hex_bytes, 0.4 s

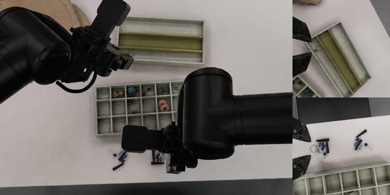R 59 915 108, -10 99 1, 8 0 100, 29. L -62 866 344, 27 89 37, 81 0 -59, 24. Camera 943, 0 97 26, 100 0 0

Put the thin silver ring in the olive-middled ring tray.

80D80D8928037FA7DAACE5AC7FE66E8527C2761BCE
